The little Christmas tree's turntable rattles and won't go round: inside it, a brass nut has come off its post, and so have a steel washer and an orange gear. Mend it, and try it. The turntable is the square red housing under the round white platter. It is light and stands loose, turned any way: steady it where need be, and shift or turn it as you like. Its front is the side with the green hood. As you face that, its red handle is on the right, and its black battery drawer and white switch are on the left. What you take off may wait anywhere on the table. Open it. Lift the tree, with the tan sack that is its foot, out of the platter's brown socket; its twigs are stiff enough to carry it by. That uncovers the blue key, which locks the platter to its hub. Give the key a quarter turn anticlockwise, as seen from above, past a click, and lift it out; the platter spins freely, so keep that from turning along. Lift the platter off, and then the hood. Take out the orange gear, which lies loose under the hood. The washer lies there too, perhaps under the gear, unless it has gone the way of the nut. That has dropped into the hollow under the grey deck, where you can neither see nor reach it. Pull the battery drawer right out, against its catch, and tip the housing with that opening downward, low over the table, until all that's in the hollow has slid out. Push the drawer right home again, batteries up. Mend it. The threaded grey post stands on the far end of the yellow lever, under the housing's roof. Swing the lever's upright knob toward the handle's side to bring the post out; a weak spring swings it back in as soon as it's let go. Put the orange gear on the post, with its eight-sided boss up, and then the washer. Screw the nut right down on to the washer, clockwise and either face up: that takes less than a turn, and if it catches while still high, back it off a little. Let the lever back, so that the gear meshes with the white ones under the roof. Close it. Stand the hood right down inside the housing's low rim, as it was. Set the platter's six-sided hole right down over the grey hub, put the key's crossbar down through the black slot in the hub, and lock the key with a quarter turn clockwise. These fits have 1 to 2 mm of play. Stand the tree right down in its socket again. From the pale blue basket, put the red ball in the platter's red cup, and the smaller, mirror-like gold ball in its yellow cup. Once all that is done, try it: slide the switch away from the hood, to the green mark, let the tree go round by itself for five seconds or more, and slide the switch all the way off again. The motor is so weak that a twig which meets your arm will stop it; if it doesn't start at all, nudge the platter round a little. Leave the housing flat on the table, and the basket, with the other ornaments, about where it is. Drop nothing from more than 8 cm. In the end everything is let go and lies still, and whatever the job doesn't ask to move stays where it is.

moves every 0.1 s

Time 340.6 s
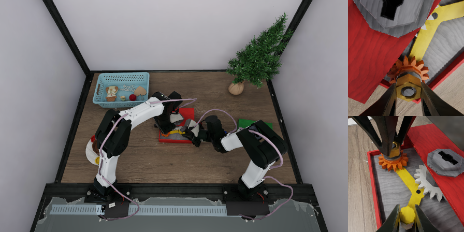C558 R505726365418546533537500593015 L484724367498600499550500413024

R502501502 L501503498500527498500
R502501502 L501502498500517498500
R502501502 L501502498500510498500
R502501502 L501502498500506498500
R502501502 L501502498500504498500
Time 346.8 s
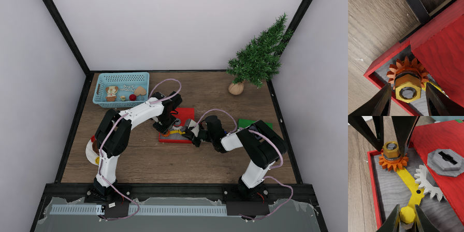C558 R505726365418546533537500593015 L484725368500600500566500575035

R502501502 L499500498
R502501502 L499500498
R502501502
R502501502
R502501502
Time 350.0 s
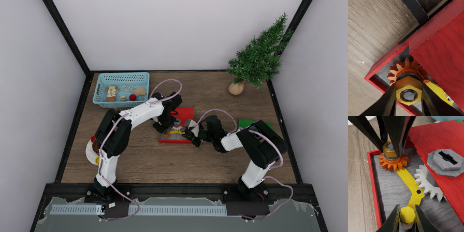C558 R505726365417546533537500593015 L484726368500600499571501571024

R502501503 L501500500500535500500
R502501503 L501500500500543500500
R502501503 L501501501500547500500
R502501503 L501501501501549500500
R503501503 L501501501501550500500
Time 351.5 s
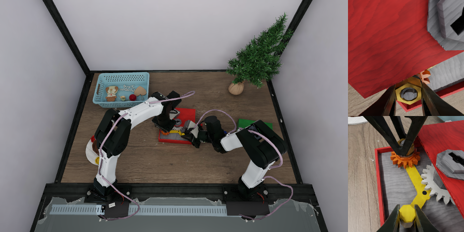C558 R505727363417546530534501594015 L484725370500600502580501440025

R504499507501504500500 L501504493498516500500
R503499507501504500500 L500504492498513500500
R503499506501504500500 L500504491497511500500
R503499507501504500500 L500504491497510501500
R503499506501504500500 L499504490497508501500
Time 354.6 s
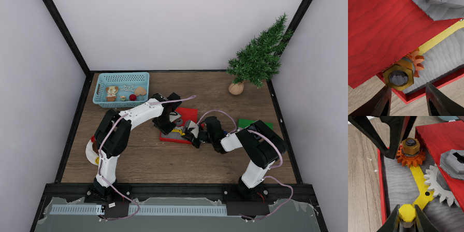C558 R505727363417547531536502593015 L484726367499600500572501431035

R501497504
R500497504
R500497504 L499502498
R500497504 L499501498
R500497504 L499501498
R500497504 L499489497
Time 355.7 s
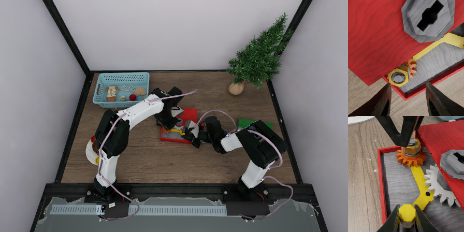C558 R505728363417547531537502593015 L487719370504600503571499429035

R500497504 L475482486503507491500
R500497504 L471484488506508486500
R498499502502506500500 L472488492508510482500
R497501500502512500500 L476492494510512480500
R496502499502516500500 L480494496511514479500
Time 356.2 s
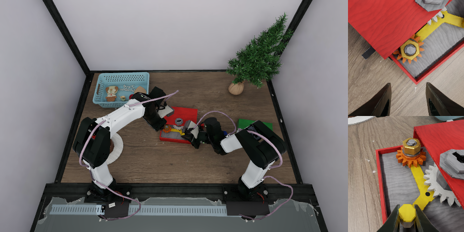C558 R505728363419547536541501591015 L478715369523597510564492424035

R497502501502519500500 L482495496512515478500
R496501501500520500500 L484494496512515477500
R496501501500521500500 L485494496513515476500
R496501501500521500500 L486493494513516476500
R496501501500521500500 L487493493513516475500
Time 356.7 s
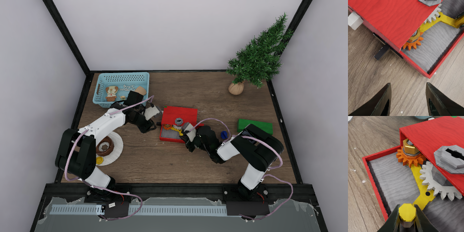C558 R503728363430546555562500579014 L470714370550585519552488415035

R496501501500521500500 L488492492513517475500
R496502501499521500500 L488492491513517475500
R498502501499515500500 L489492489513517475500
R498501501499509500500 L489491487513518474500
R498501499499503500500 L490491486513518474500
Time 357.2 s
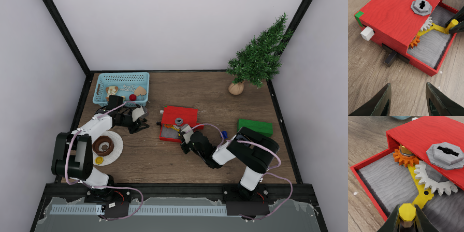C558 R501728363443546568576500565015 L462712372573564523536491407035

R498501499 L490493485512518473500
R498501499 L496499482507514480500
R498501498 L496501480505513481500
R498501499 L497498479505512482500
R498501499 L494498481504511481500
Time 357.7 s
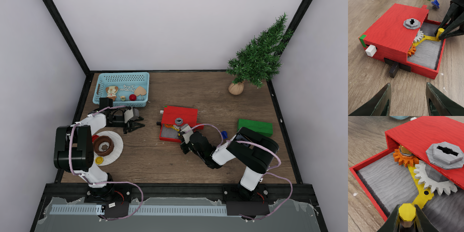C558 R501728363443546568577500564015 L458711373587545519522499402035

R498501499 L495499482500508485500
R498501499 L498494483500508486500
R498501499 L499490485501508486500
R498501499 L496489487502507484500
R498501499 L493492486500506484500
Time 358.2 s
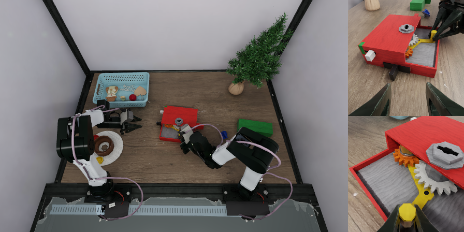C558 R501728363443546568577500564015 L455711372593533513513504401035

R499501499 L496492484498505486500
R499501499 L500490484497503489500
R498501499 L503488484496501491500
R498501499 L503488485495500493500
R498501499 L502490487493499493500
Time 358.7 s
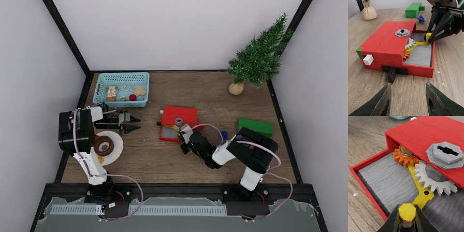C558 R501728363443546568577500564015 L454711371596527510508508401035

R499501499 L502490488493499494500
R499501499 L501492489493499495500
R498501499 L501494491493499496500
R498501499 L501497493495499498500
R498501499 L501499495496499499500
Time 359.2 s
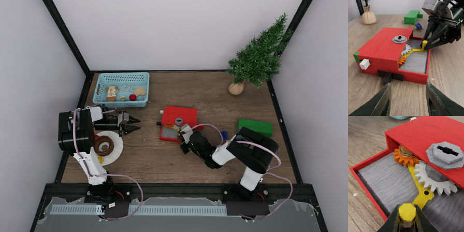C558 R501728363443546568577500564015 L454709369597523509509502400035

R499501499 L500500496
R499501499 L500500498
R499501499
R498501499
R498501499
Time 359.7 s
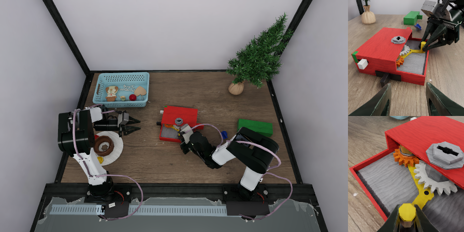C558 R501728363443546568577500564015 L454709368597522510510500400035

R499501499
R499501499
R498501499
R499501499
R498501499500499500520
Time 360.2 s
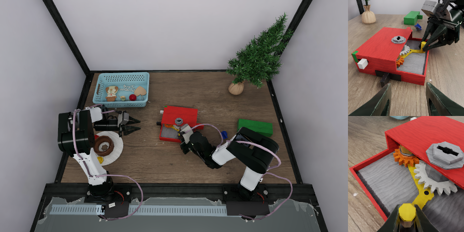C558 R501728363444546569578500563017 L454709368597522510510500400035

R498501499500499500520
R497501498500498500515
R493501493499494501500
R492501493499494500500
R492501493499493500500
R492501493500493500500
R492501493499494500500
R493501494500494500500
R493501494500494500500
R493501494500494500500
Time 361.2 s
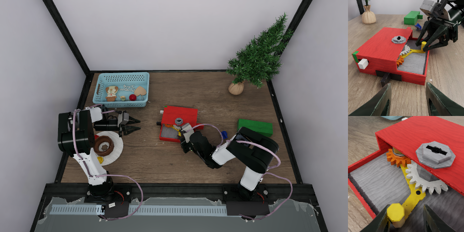C558 R503728365447546571580500560034 L454709368597522510510501400035

R493501494500494500500
R493501494500494500500
R493501494500494500500
R493501494500494500500
R493501494500494500500
R494501493499494500500
R494501494499494500500
R494501494499494500500
R496497491499494500500
R499492488500495500500
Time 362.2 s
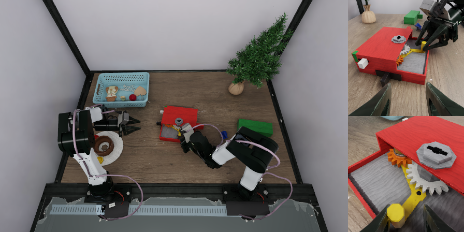C558 R503728365446546571580500560034 L454709368597523510510501400035

R504484482500495499500
R509476478500495500500
R511473480501496501500
R508470484502497503500
R505467493504499506500
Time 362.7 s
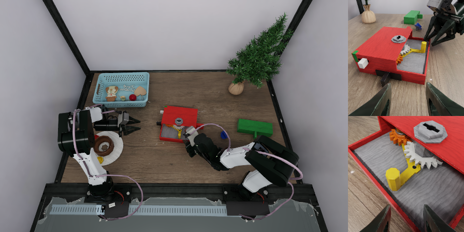C558 R510727357450556566579498562034 L454709368597523510510501400035

R505465498506501508500
R514463502506505509500
R524462504506509509500
R527461507506511510500
R532464510506513509500
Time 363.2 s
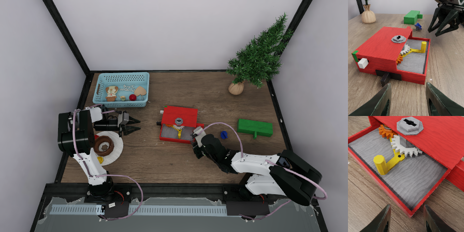C558 R520723354454558568582499557034 L454709368597523510510501400035

R536471510505514508500
R540476509504515507500
R529477508506512507500
R528477509506511507500
R530478509506511507500
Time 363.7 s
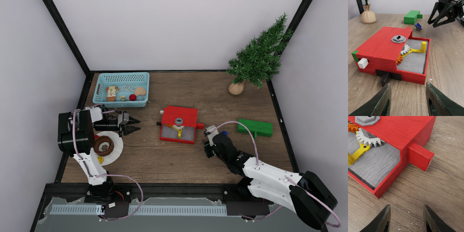C558 R535722354467561572590499543034 L454709368597523510510501400035

R538478510506514507500
R526476509508510508500
R524478508507508507500
R526480508506508506500
R535480509506510505500
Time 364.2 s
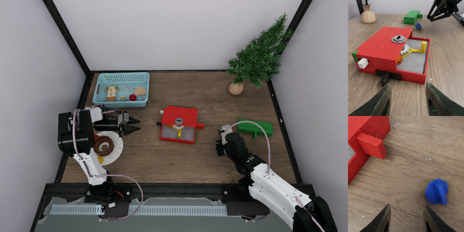C558 R552721354481564574597500525034 L454709368597523510510501400035

R523479509508506505500
R522478509509505504500
R524478510509505503500
R532478511509507503500
R525474514511505503500
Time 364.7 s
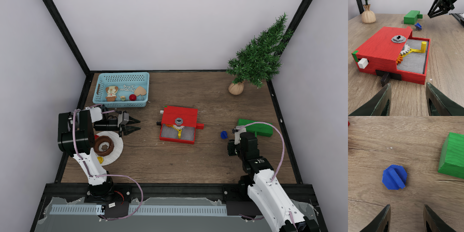C558 R568723353494568573600502507034 L454709368597523510510501400035

R523474515511503502500
R525473517512503501500
R533472519513505500500
R527469521515504498500
R525472523515502497500
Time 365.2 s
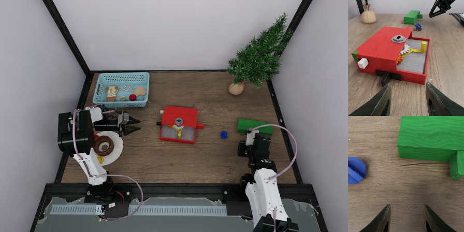C558 R580726350503573569600504492034 L454709368597523510510501400035

R526474525516501496500
R531477526516503496500
R532476528517503494500
R520471530519499493500
R517472530520498492500
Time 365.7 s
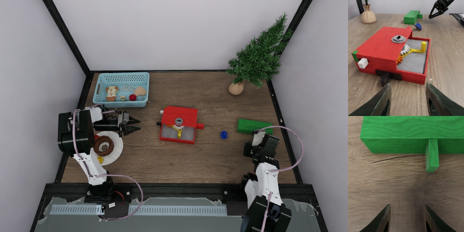C558 R589730349507576565599505484034 L454709368597523510510501400035

R517473529519498492500
R519476527518499492500
R518477526517499492500
R516475526518499492500
R515474526518498491500
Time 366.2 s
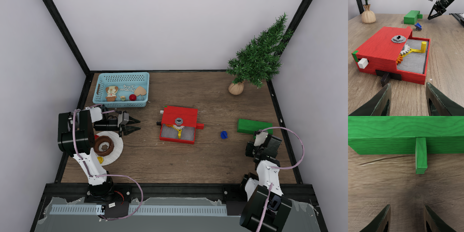C558 R592732350509576565598505481034 L454709368597523510510501400035

R516473526518499491500
R516474526517499491500
R515473525517499491500
R513472525517498492500
R512470524517498491500
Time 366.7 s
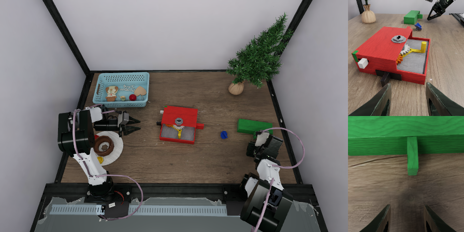C558 R594734350510575565598504479034 L454709368597523510510501400035

R510470524517497492500
R509470524517497492500
R509470524517497492500
R509471524517497492500
R509473522515498492500
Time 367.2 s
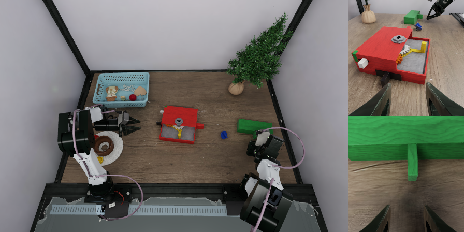C558 R595732352510573568598504481034 L454709368597523510510501400035

R508477519513499493500
R508480516511499494500
R506484512509499495500
R504489509506499497500
R503493505504500498500
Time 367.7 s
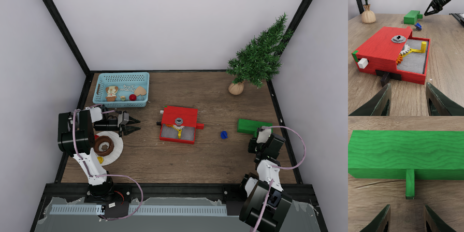C558 R596727356512565575598501483034 L454709368597523510510501400035

R502496503
R502499500
hold
R500502499
R500502499
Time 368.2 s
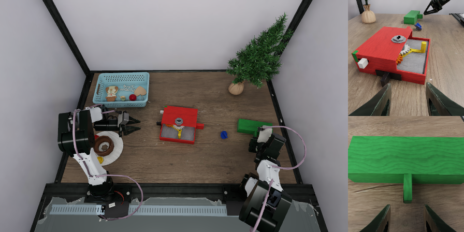C558 R597727356513564576598500482034 L454709368597523510510501400035

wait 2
R501505507499501500495
R503508512499502500495
R505508516
R506507516
R509499516503503498500
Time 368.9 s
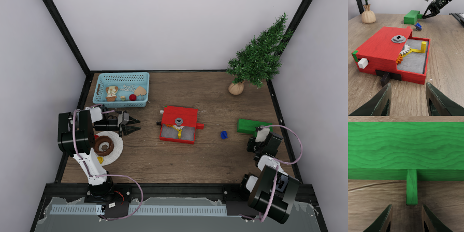C558 R597732358511568572598502483030 L454709368597523510510501400035

R509494517505503497500
R509494516505503497500
R507495515504502498500
R507495514504502498500
R507496514503502498500
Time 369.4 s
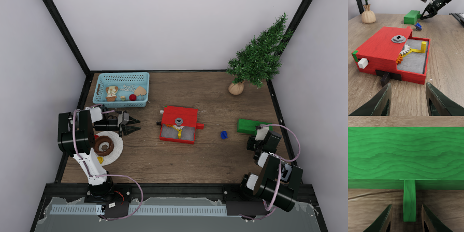C558 R598734361512567573598502482030 L454709368597523510510501400035

R506495513503502498500
R506493512503502498500
R506490511503502498500
R506490510503503498500
R506491509503502498500
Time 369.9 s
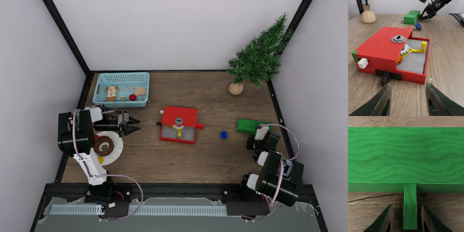C558 R598735363512566574598502482030 L454709368597523510510501400035

R506491508503502498500
R506492507502502498500
R504495505
R502498502
hold
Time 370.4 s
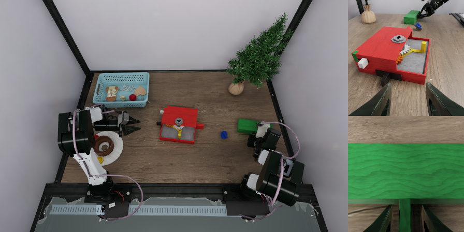C558 R599732365515564575598500480030 L454709368597523510510501400035

R499502498
R499502499
R499502499
R499502499
R499501499
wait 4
R499501499500500500471
R499501499500500500471
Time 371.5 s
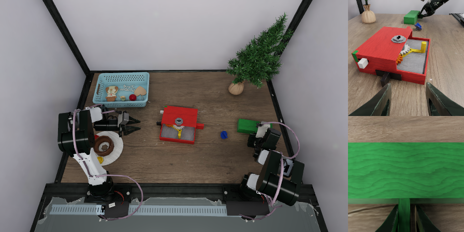C558 R599732365515564575598500480013 L454709368597523510510501400035

R499501499500500500485
R500501499500500500492
R500501499500500500492
R500501499500500500492
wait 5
R499490499
R499480499
R496473498
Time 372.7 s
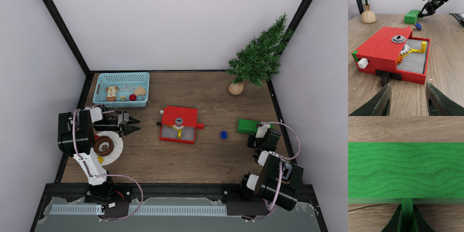C558 R599730364515564575598500480010 L454709368597523510510501400035

R493470501
R484471500
R475475497497500502492
R462468494496502503492
R453461492496503503492
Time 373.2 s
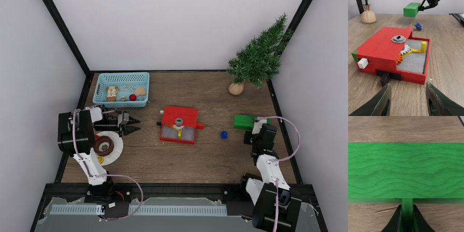C558 R588718365511562578599500486010 L454709368597523510510501400035

R453466491496505502492
R461476489496508502492
R470489487494511501492
R484495489494512500492
R483493493497511499492
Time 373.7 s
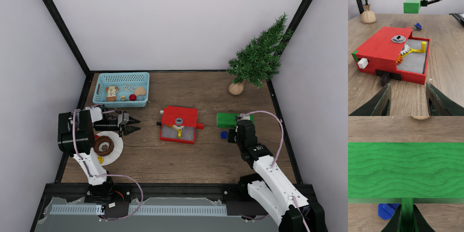C558 R568710362507565576599502490010 L454709368597523510510501400035

R480492495500510499492
R471491496501509499492
R476491498502508499492
R478489500503510500492
R477488501504510500492
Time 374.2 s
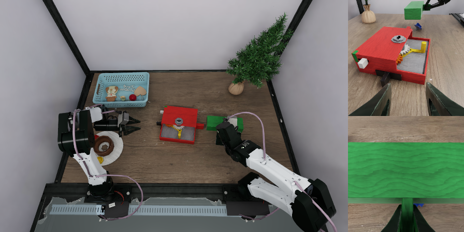C558 R555712360508568573599500489010 L454709368597523510510501400035

R469488500504509499492
R474486501504508500492
R476487501504509500492
R476488500505509499492
R468489500504507498492
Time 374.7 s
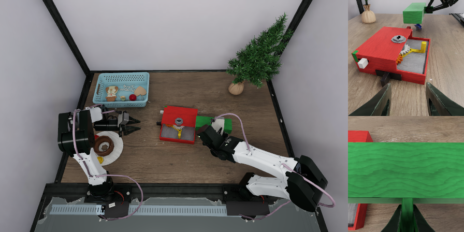C558 R539712359508568573599501488010 L454709368597523510510501400035

R473490500504506498492
R475489501504507499492
R475488500505507499492
R467489499505506498492
R473490499504505497492
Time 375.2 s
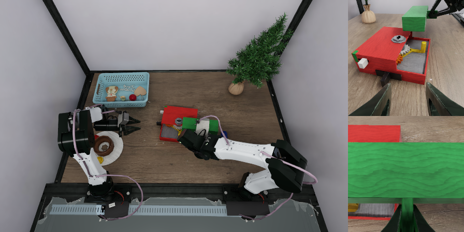C558 R523712357507568573599502488010 L454709368597523510510501400035

R475490500504505497492
R475490500504505497492
R468489499505504496492
R474490499504504496492
R476490499504504496492
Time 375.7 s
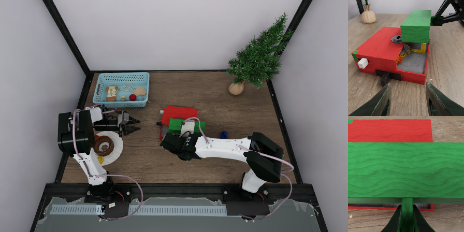C558 R508712356507568573599503487010 L454709368597523510510501400035

R481490501505504495492
R479490501505503495492
R485491500505503495492
R491492501505503495492
R495491502505503495492
